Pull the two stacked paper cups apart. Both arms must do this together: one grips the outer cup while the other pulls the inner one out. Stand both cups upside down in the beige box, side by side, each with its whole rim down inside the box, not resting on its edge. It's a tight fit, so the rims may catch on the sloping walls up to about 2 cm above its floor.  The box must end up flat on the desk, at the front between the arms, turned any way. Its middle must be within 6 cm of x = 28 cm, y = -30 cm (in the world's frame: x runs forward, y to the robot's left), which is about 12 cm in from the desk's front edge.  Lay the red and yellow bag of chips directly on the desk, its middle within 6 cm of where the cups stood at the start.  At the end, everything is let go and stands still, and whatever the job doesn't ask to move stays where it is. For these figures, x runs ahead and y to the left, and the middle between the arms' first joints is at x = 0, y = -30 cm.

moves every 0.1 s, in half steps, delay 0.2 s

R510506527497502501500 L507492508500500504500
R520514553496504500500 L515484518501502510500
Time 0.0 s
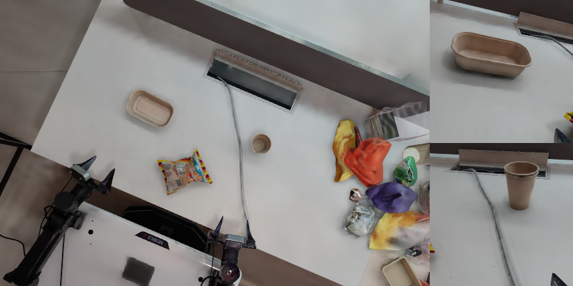C585 R522850208516523596599502483088 L404850258556523579582472450088

R533508588499506497500 L523462532505502515500
R542496612505508496500 L527450541508502518500
R546484625509508496500 L530448545509504521500
R547482628511508497500 L530452545509504521500
R545496622506508497500 L531454543509504521500
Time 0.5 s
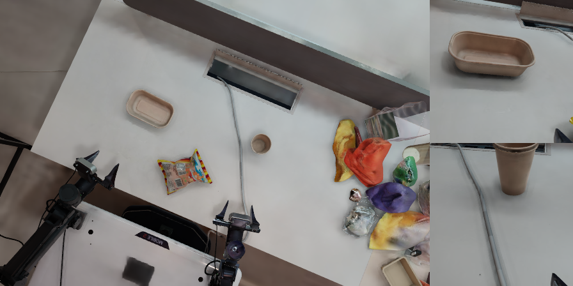C585 R529859224519536591598501479088 L409847264555532577584480449088

R546508618499510497500 L529454542508504523500
R538510600498508499500 L524460534505502519500
R529510579497506501500 L519472527504502516500
R513506542 L510488515503500511500
R504502514 L503494506
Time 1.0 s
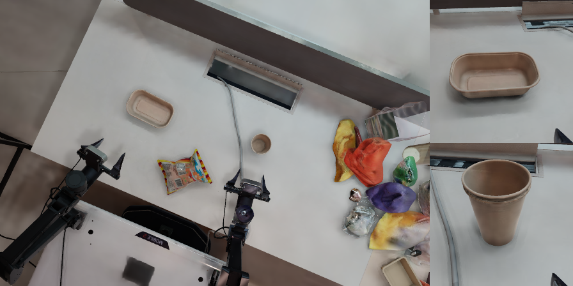C585 R540861253526536590596499472088 L416837273551539577584497446088

L499496502
L499494502
L501494503
L501494503
L499496502
hold
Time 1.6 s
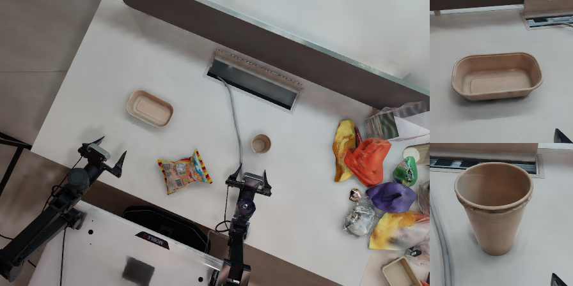C585 R540862254526537589596500472088 L416837274550539577584499446088

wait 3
R506508517
R512520535
R520526550
R525524560
R525514560
R520508558
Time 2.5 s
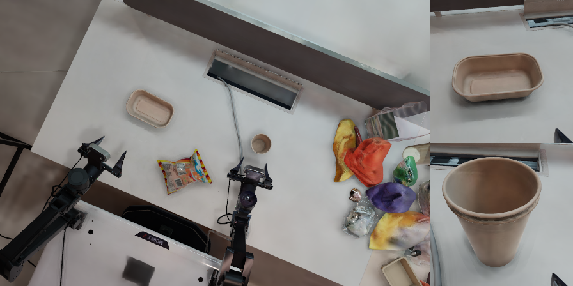C585 R543867262526538589596500472088 L416837274550539577584499446088

R516504553
R514510547
R511510534
R508506523
R505504512
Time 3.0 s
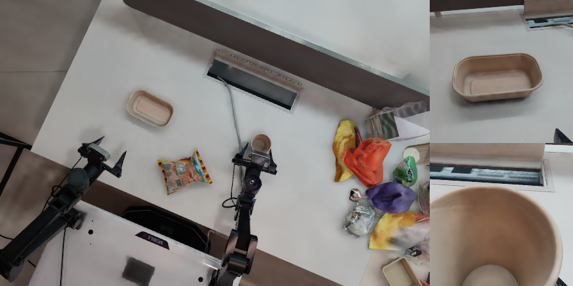C585 R547869275527536589596500471088 L416837274550539577584499446088

R503502506
R502502501500500500469 L516498500493502489492
R502500501500500500469 L532496500485502478492
R502498501500500500482 L554494498478500462500
R502500501500500500492 L566492496472500452500
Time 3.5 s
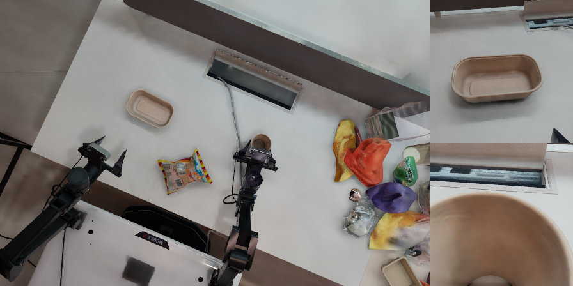C585 R548870277527537589596500471071 L418837275551539577584496446083

R502484501502498508492 L571488497471500446500
R500468500504498516492 L571486497471500446500
R488446500507496532490 L571486497469500445500
R480426503511496541490 L570486498469500445500
R453422506513494554490 L571486497470500444500
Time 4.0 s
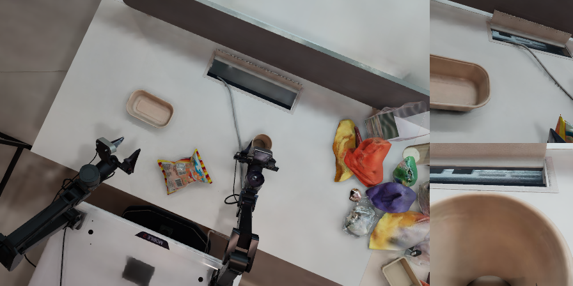C585 R548868277524538589596507472066 L433835274564534569575456451081

R431428504514494561490 L571486497470500444500
R411434507514492565490 L571484497472500445500
R404434507514492565490 L568484497471500446500
R402436506514494565490 L567482499471500446500
R402434506515494566490 L567482499469500445500
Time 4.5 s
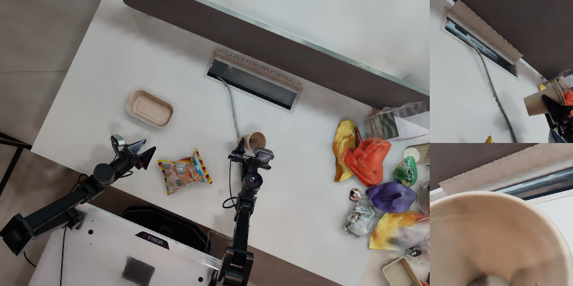C585 R535851279506535594584548477066 L450834274575520563549420466081

R400436505515494566490 L564482500470500444500
R400434505515494566490 L564482500470500444500
R400432505516494564490 L564482500469498445500
R403430505516494564490 L563482499471498446500
R419438505514496556490 L553486500474500453500
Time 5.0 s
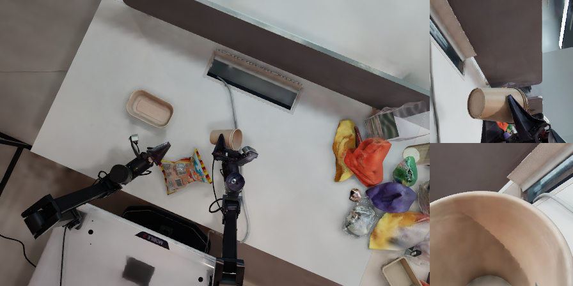C585 R511838281487523596550586486066 L466831274580502560512402487081

R436446503513498546490 L541488500478500462500
R469462503509502528490 L521490500488500477500
R490474501507502511490 L505496499494500490500
R503486502
R503488502
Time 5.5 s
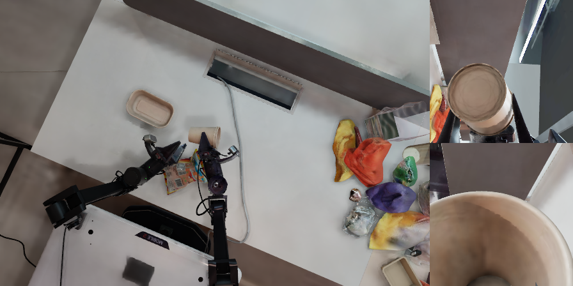C585 R495829282478510597518598494066 L477829274578488561484401502081

R502488501
R502488501
R502492501
R502494501
R503496499
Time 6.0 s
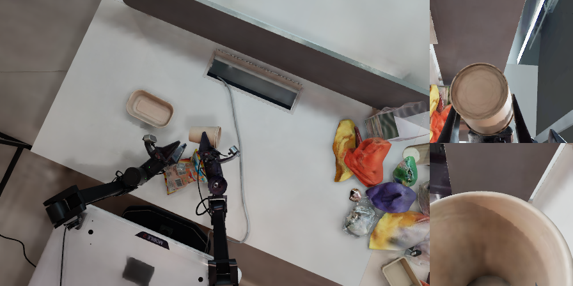C585 R495828282479509597517598495066 L477829274578488561483402503081

hold
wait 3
L513502510
L528502520
L538498526501502503500
L540500527
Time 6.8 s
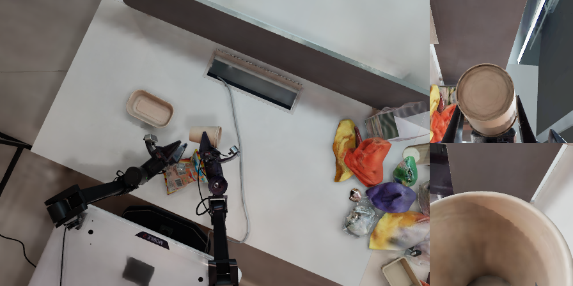C585 R496828282479508598517598495066 L478829275578488561483402503081

L540502527
L540504527
L530502520
L522502515
L511500509
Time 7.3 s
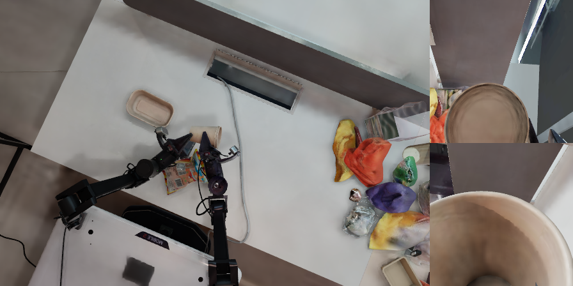C585 R496828282480508598518598496066 L488829281579489560483401503081

L508500507
L504500505
L503500502
L503500502499500502466
L503498502499500502466
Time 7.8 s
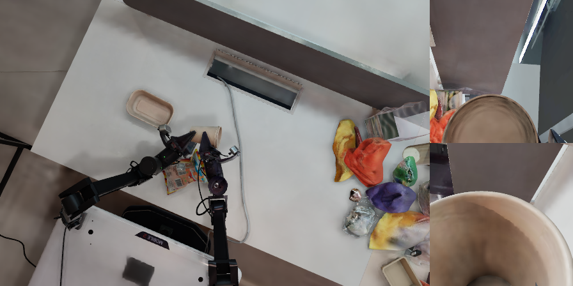C585 R496828282480508598518598496066 L489829282579489560484401503081

L502498504499500502479
R497498501 L501502503499500502489
R497498501502500501523 L502502501499500502489
R497496501502498501523 L502502501499500502489
R513496501500498500516
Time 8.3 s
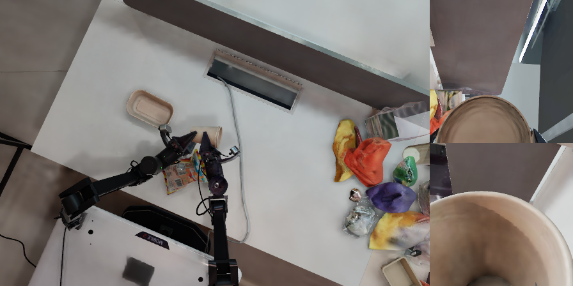C585 R496828282480508598517598495069 L490829283579489560484401503058

R529498498 L500492500
R547496499 L500494500
R554494498 L499494502
R539496499 L497494501
R528494500 L498498499
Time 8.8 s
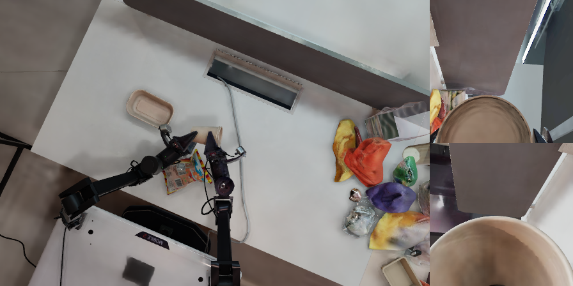C585 R502827282479508598517598496087 L490830283579490560485401504058

R513498501
R509500500
R506500501
R504500500
R504500500499502502482
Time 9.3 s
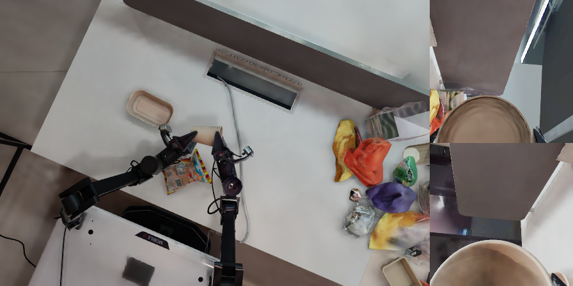C585 R507826282479507597517598496087 L490830283579490560485401504058

R504500500499502502482
R504500500500502500489
R504500500500500500493 L502506501
R504500500500500500493 L502506501
R502500501500500500493 L500506500
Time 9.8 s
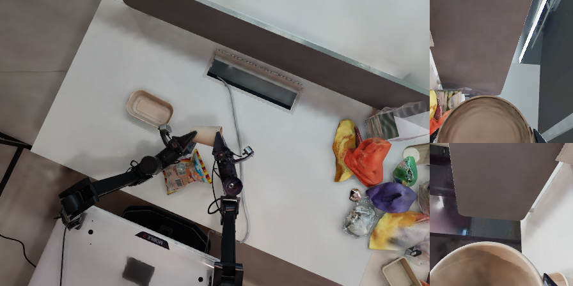C585 R507826282479508597517598496077 L490829283579489560484401503058

L500506500
L502506501
L502504501
L500504500
L500504500
L500504500
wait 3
R507498499 L498504499
R513496498 L497504501
R525494496 L487506502
R537490496 L476506505
R555486497503506499490 L462506510
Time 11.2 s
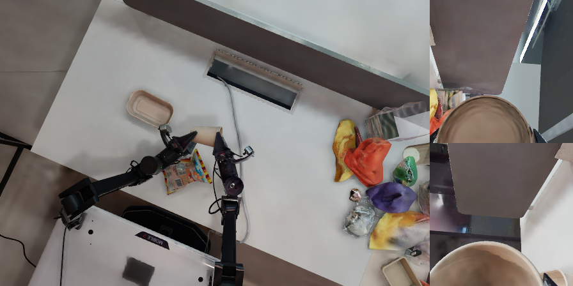C585 R507826281477509597517598495077 L490829282579489560484401504058

R573480498503514499490 L449504517
R590474500505522499490 L431506528501490498490
R605472505506532497504 L414510541499484497490
R591472506506528497500 L425506547505484512490
R508490498503500499490 L461488524509500524490
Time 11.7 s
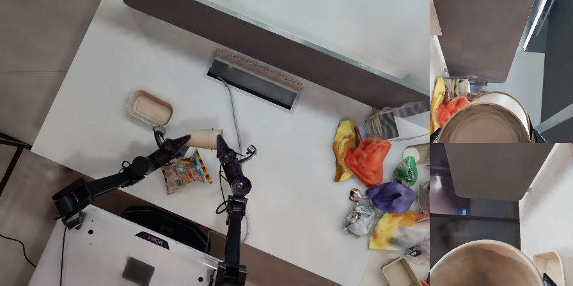C585 R514826280473510596516599494076 L481833282582492557487401504058

R490504497499496506490 L468488523515506543490
R489506499499498511504 L461504533516506560490
R479510497500498521500 L455510539519506568490
R470516499502498529500 L454514536518508570490
R464520503503500536490 L454514536518506570490
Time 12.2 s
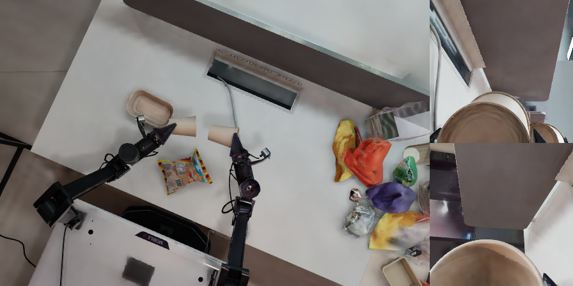C585 R520822280480506598513599497076 L468836292578515561521402498058

R462522502501502542490 L452512540518506570490
R461518501504502546504 L451510541518506570490
R462516502504500546500 L447510544518504570490
R462516502504500546500 L447512544519504571490
R462516502504500546500 L447518544519504571490
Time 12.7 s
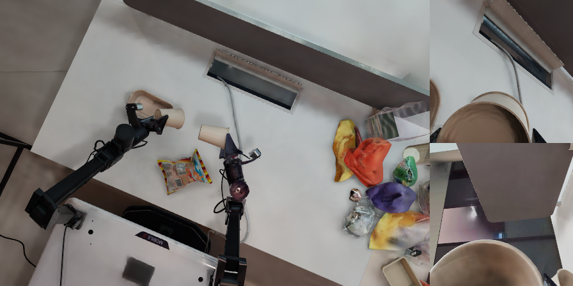C585 R512825281479496598485599501076 L456841301562550560570430486058

R462516502503500548490 L448514546519504571490
R462518502503502548490 L447510548519502571490
R469514501502502540504 L455506543516502560490
R475514500502500533500 L461504536515500550490
R488512498500500521500 L480496523510500527490
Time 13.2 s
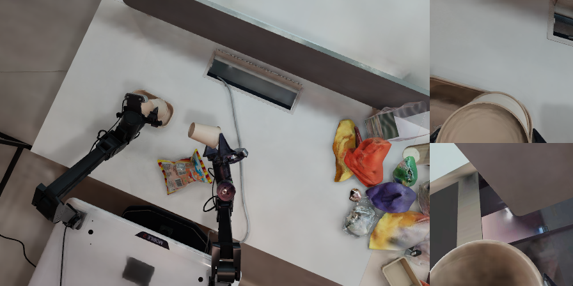C585 R503827282482485597453588506076 L444846310529569566596482477058

R495512497499500511490 L494488515507498508490
R499512497 L505484512506498497490
R498514499496502502504 L506484510507498495490
R498514499 L506484510507498495490
R497514498 L506484510507498495490
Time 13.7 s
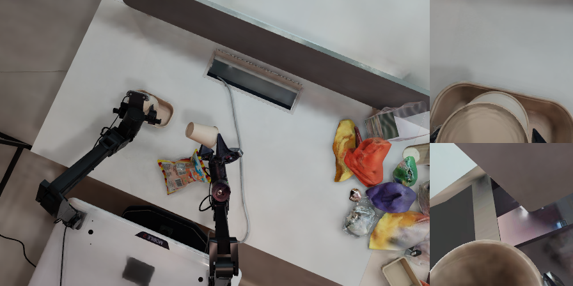C585 R501827282485480597444582508076 L440848313517572568597501475058

R497510498 L505486507505498496490
R498508499497500501490 L504490505
R500504500 L502494504
R500504500498500499504 L501496503
hold
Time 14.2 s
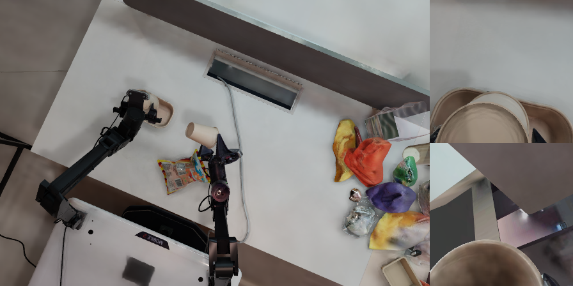C585 R501828282486482597443582507076 L440847314518570569597500475058

hold
hold
R500500500500500500490
hold
R500500500500500500504 L490516501486500504490
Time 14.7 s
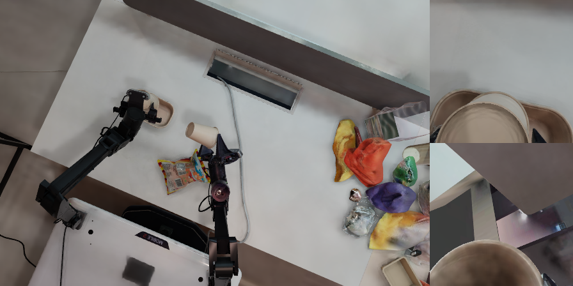C585 R501828282486482597443582507076 L440846314518570570597500475058

L479532504473500507490
L470554504470500508490
R500500500500500500490 L470566499473502507490
R500500500500500500504 L477560501485502503490
L482552504493502501490
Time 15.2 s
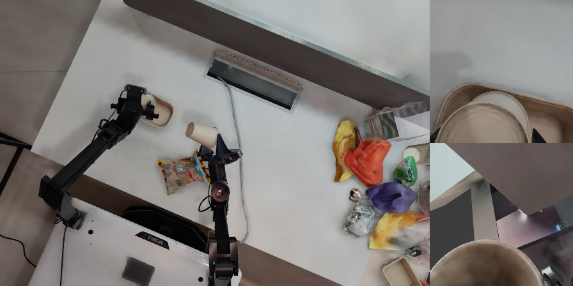C585 R501828282486482597443582507076 L436851316515578561597500476058

R500500500500500500490 L486540504
L492532502
R500500500500500500504 L496522500
L498518499
L499516497
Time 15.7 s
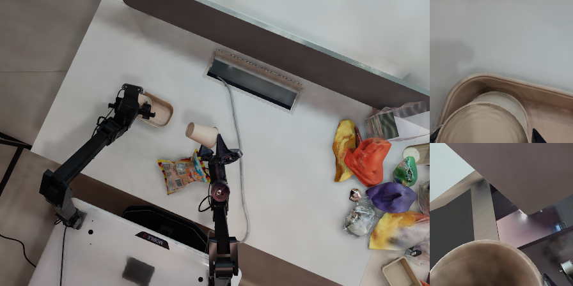C585 R501828282486482597443582507076 L432859318514580558597500477058

L499514497
R500500500500500500490 L499512495496502500514
R500500500500500500504 L499512495496502500514
L499512495497502501510
L500512496
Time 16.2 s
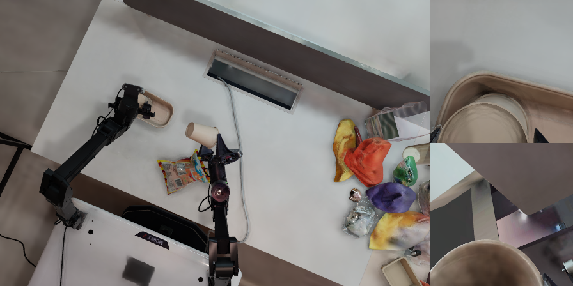C585 R501828282486482597443582507076 L432860318514580558597499477069

R500500500500500500490 L499486490
L498460483
R500500500500500500504 L506426465499500493500
L517402454500498484500
L542402434498494471510
